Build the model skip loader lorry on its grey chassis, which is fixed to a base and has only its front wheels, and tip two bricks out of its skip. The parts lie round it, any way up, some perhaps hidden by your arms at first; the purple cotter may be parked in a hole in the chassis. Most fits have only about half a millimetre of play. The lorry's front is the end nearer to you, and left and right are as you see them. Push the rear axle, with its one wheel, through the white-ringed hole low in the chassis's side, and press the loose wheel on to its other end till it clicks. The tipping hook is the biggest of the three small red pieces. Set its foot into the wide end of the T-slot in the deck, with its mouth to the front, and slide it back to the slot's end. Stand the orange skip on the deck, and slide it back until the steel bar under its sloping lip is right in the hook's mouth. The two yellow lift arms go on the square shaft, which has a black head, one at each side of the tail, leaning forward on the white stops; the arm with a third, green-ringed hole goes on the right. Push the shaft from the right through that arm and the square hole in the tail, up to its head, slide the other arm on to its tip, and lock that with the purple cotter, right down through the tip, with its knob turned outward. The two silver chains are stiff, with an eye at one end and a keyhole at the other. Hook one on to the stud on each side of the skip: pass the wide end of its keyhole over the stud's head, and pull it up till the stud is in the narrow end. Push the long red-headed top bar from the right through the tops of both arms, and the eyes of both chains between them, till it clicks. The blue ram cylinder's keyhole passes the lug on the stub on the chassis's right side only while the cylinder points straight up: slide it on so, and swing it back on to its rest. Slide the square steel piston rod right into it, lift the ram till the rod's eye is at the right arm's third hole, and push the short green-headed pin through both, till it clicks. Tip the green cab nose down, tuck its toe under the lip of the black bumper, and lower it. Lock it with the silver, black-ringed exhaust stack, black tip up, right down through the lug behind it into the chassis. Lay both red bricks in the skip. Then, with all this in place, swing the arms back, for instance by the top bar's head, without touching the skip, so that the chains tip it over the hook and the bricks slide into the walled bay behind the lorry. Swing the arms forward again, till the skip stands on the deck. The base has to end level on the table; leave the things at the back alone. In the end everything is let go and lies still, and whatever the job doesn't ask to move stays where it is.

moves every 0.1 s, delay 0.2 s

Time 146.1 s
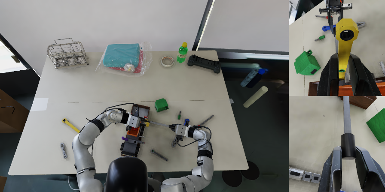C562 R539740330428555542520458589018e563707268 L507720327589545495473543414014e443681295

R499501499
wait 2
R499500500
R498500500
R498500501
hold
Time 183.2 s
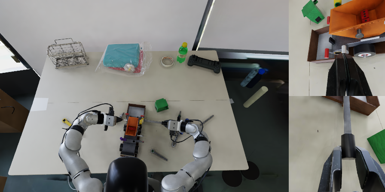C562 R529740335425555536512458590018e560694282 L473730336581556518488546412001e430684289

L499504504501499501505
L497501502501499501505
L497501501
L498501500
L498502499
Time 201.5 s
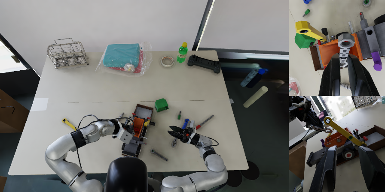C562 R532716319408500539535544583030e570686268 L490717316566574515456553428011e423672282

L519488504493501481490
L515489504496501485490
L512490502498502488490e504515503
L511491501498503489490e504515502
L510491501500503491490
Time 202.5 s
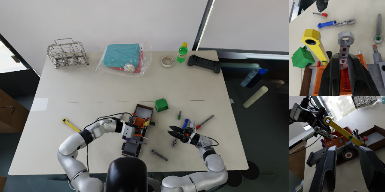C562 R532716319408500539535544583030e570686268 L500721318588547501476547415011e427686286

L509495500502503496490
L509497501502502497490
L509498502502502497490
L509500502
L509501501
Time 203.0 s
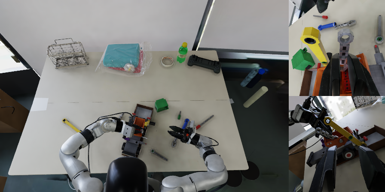C562 R532716319408500539535544583030e570686268 L500721319590545500476549416011e428688287

L509501498501503499490
L509500498
L509501499
L509501498
L508501498
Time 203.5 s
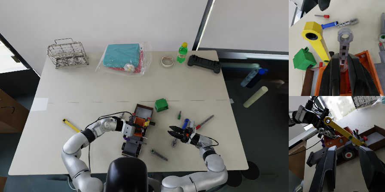C562 R532716319408500539535544583030e570686268 L501722320590543500476550417011e429689288

L508500497
L508500497
L508500496
L508500497
L508500497
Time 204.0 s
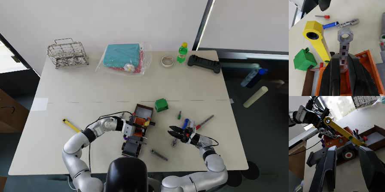C562 R532716319408500539535544583030e570686268 L501722320590543500476550417011e429689288

L508500497
L508500497
L508500497
L508500497
L508500497
L508500497
L502492497501502504490
L497483497503503507490
L487473495506506515490
L478464498509507519490
L466468499512508527490
L457477499514508532490
L448493501517510539490
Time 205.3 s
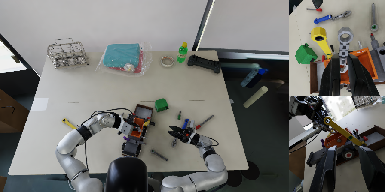C562 R532716319408500539535544583030e570686268 L494715320578562498460548422011e427679286

L443505502519511542490
L442522504519511543490
L442533506519510542490
L449543506518510538490
L455547508518509534490
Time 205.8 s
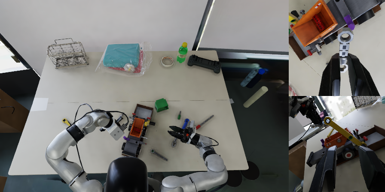C562 R532716319408500539535544583030e570686268 L469718318529595506425527440011e424669282

L467548508515507525490e500522505
L477547509512506518490e502526507
L490535511510504509490
L499525514509502503490
L500512512506500501490
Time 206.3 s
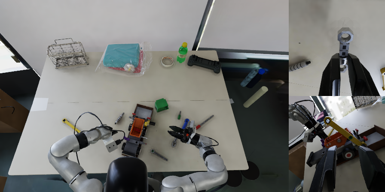C562 R532716319408500539535544583030e570686268 L452742316488598517413498451011e423676283

L501501511505500500490
L502494509504500499490
L504494508504501499490
L503494508504501499490
L503494508504501499490
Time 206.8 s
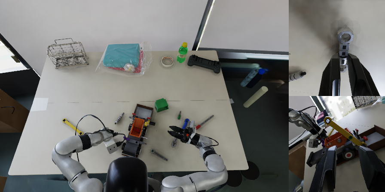C562 R532716319408500539535544583030e570686268 L451748318486597520412497452011e425680285

L503494506503500499490
L502495505
L502497503
hold
hold
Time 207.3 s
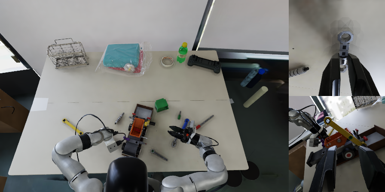C562 R532716319408500539535544583030e570686268 L451747319487596523412499452011e425679285

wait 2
L499502500
L497505501
L495507501
L495506499
L497505498
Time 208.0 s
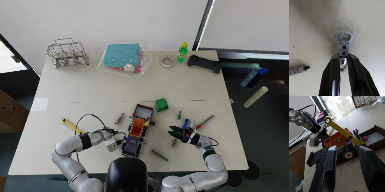C562 R532716319408500539535544583030e570686268 L451747320487596524412500452011e425679285

L498503498
L498503497
L498503497
L498503497
L498502498
L499501499
hold
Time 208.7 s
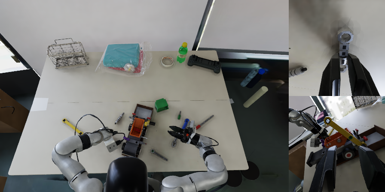C562 R532716319408500539535544583030e570686268 L450748320487596524412500452011e424680285

hold
L500501500500500500514
L500501500500500500513
L500500500500500500510
hold
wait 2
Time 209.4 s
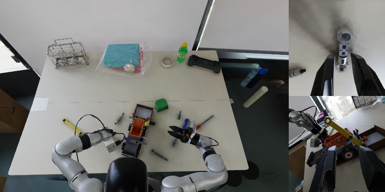C562 R532716319408499539535544583030e570686268 L450749320487596524412500452023e424680285

L501500500504500502500
L501500501509500504500
L501499500511500506500
L501499500512500506500
L501499501512501506500
L500499501512501506500
L500499501508501504477
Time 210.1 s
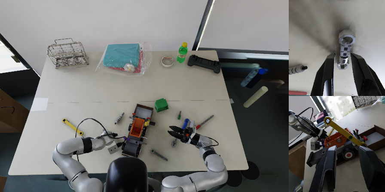C562 R532716319408500539535544583030e570686268 L450749320480591536412500452023e425682285

L500499500504500502477
L501501498501500501489
L502501497500501500490
L502502497499501500489
L502502497
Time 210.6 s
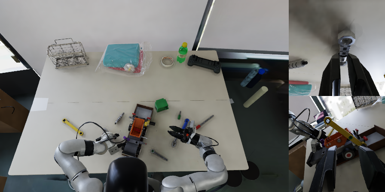C562 R532716319408500539535544583030e570686268 L450748321475586544413500452011e426683286

L502502497
L502502497
L501502497
L501502497
L501501498
L501501498
L501501498
L501501498
L501501498
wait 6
L501489498
L501477497
L508462489497499493490
L513452484496496486490
L527447473490495476490
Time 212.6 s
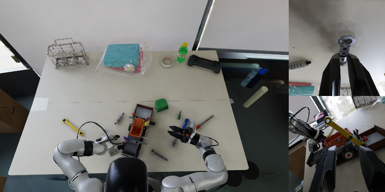C562 R532716319408499539535544583030e570686268 L451744319477588542411499454011e425681284

L538445469486495469490
L547445471482494461490
L554446475479493456490
L559450485477492451490
L560453495477491449490
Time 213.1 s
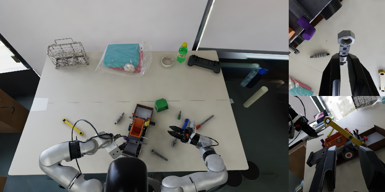C562 R532716319408499539535544583030e570686268 L465723306513596523420524445011e418671276

L559462509477490448490
L559469520477490448490
L549481529482490457490e514538521
L537489535486490466490e517540519
L525497531494492479490
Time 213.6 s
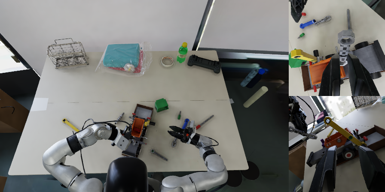C562 R532716319408499539535544583030e570686268 L492712304576565495455547424011e419677279

L518502524499493488490
L507501516502495495490
L500499512502496499490
L497496510502497500490
L498495508502497500490
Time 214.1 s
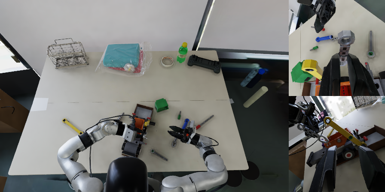C562 R532716319408499539535544583030e570686268 L503714311590543494472548417011e425690284

L498495509502497500490
L497495508502497500490
L498495507
L499495505
L500497503
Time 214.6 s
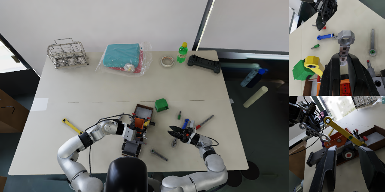C562 R532716319408500539535544583030e570686268 L503714312590543496473548417011e425689284

L500498502
hold
hold
hold
hold
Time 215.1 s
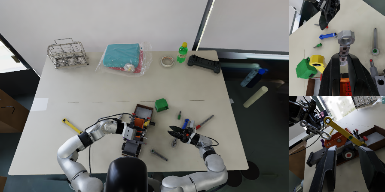C562 R532716319408500539535544583030e570686268 L503713313590543498474549417011e425689285

L501505503
L502511506
L502516508
L501519507
L500515504
L500513503
L501512502
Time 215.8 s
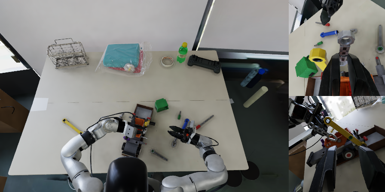C562 R532716319408500539535544583030e570686268 L504717317591542499476550417011e428692286

L502513502
L501511501
L500510501
L500510500
L500510500
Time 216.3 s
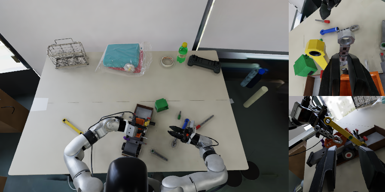C562 R532716319408500539535544583030e570686268 L504720319591542499476550417011e430694287

L500510500
L500508499
L499507498
L500505497
L500505496
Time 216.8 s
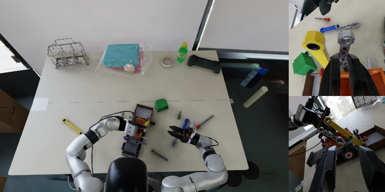C562 R532716319408500539535544583030e570686268 L504722320591542499476550417011e431695287

L500505496
L500504496
L500503497
L500502498
L501501498
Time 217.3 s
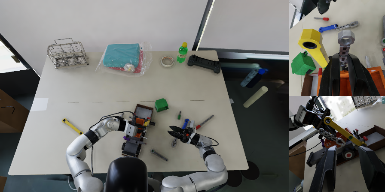C562 R532716319408500539535544583030e570686268 L504723320590543498475550417011e431695287

hold
hold
hold
hold
hold
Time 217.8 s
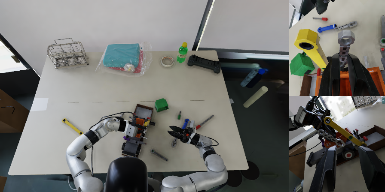C562 R532716319408500539535544583030e570686268 L504723319590543498474549417011e431695287

L499500501
L498500501
L498500501
L498500502
L498499502
L498499501
L500499500
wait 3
L500499501
L499498501500501499490
L498499501
L498499502
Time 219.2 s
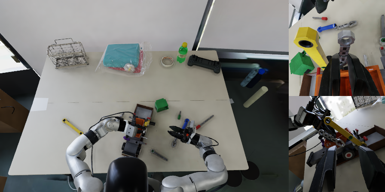C562 R532716319408500539535544583030e570686268 L504724319590543497474549417011e431695287

L498500501
L498500500
L499498500
L499497501
L500498502
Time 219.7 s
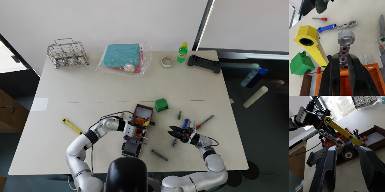C562 R532716319408500539535544583030e570686268 L503723319590543497474550417011e431696287

L499500504
L499501504
L499501502
L499500500
L498500499
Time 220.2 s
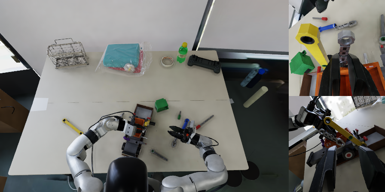C562 R532716319408500539535544583030e570686268 L503723320590543497474549417011e431696287

L497500500
L496500501
L495499503
L493499504
L495500504
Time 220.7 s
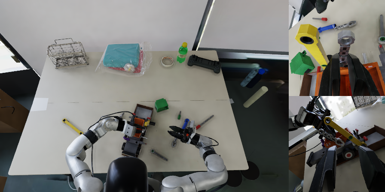C562 R532716319408500539535544583030e570686268 L502723319591542496474550417011e431696287

L497499502
L498500502
hold
hold
hold
hold
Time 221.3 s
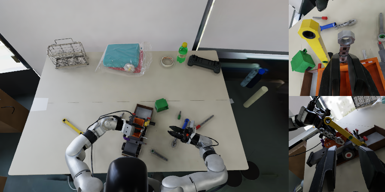C562 R532716319408500539535544583030e570686268 L501723320590543497474550417011e430696287

L499500500
L499500499
hold
hold
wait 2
L499498499
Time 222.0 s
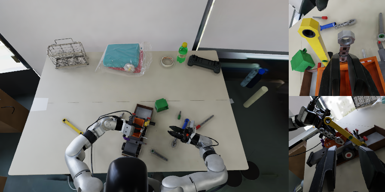C562 R532716319408500539535544583030e570686268 L500723320590543497474549417011e430695286

L499496498
L499495497
L500494497
L501495499496500502490
L502496502492500503490
L502497503488500504490
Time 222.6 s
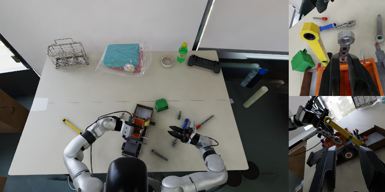C562 R532716319408500539535544583030e570686268 L500722319590543497474549417011e429695286

L501499504487500505490
L501500504487500505490
L501500505487500505490
L501500505486500505490
L501500505486500505490
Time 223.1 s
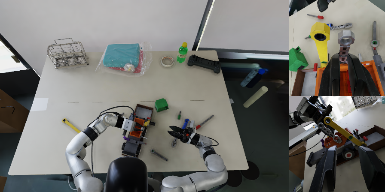C562 R532716319408500539535544583030e570686268 L501720320588546489472532410011e432693289

L501500505486500505490
L501500505487500505490
L500500505487500505490
L500500504487500505490
L500500503491500504490
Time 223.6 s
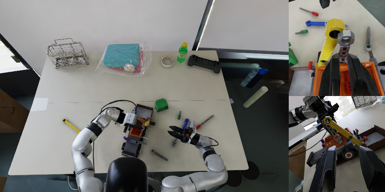C562 R532716319408500539535544583030e570686268 L501720322585548479470511405011e438691292

L499500502496500503490
hold
hold
hold
R505504501498507498500
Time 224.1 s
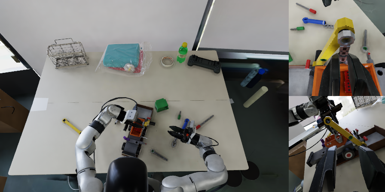C562 R532716319408499539535544583030e570686267 L501720323584548475471501404011e441691294

R510507503496514496500
R515509505493522493500
R518510507492527492500
R519511507492530492500
R519511508492530492500
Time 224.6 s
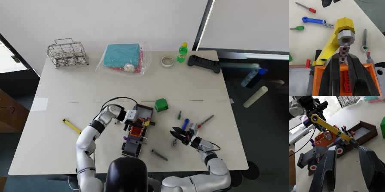C562 R536720320418510556553546571030e571684263 L501720323584549475470501405011e442690294

R519508509493529492500
R519509508493527493500
R519510506493526493500
R520512504492526492500
R520513502491526492500
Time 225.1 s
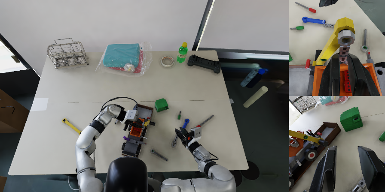C562 R545725324452527583583544534030e572679258 L501720323583549475470501405011e442690294

R519513501491526492500
R519512502492526492500
R517512502492525492500
R519513502491527491500
R521513502491529490500
